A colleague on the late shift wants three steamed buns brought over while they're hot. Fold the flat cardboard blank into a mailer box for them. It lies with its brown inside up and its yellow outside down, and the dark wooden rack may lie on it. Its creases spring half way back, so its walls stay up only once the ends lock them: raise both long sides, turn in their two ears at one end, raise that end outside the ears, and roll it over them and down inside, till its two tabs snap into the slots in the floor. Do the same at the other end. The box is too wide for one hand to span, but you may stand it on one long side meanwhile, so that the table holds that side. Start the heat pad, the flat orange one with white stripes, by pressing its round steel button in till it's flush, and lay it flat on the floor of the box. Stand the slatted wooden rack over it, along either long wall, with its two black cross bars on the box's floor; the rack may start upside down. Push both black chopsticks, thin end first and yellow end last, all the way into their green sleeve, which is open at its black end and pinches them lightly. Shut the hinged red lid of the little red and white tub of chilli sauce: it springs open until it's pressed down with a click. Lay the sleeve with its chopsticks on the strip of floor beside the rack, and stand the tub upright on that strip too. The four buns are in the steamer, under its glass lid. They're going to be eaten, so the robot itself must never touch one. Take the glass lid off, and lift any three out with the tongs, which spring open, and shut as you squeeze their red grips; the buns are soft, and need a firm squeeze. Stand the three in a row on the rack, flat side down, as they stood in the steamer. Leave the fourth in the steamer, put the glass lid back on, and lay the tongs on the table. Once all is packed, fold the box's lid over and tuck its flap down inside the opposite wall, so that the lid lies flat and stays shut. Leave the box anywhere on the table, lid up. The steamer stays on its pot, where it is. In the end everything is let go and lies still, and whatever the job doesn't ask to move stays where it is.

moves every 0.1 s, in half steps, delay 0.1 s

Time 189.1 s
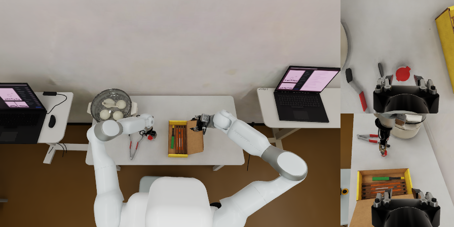C565 R531788366455585527515478596054e616690278 L457845362499600500596501471059e417704321

L499520498
L498518501
L500516500
L499518498
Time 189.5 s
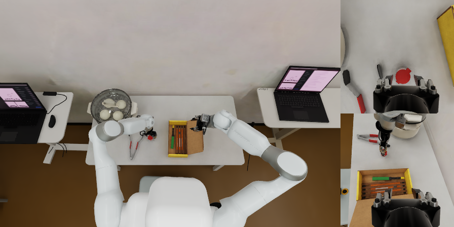C565 R531788366455585527515478596054e616690278 L457848363499600500596501471059e418707322

L499516498
L499510498498498501467
L499504498498500501467
L497502499500500500477
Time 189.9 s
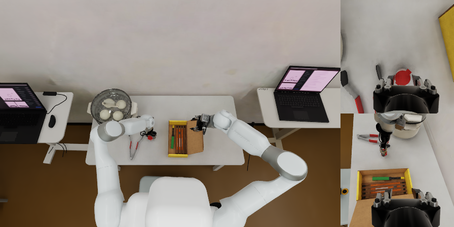C565 R531788366455585527515478596054e616690278 L457850363499600499596500471045e418709322

L499504496500500500487
L499504496500500500487
L499502496500500500487
L499502496
L499502496
L499504496
L499504496
L499502496
L499502496
L499502496
L499502496
R514502498494512506535 L499482496497516499490
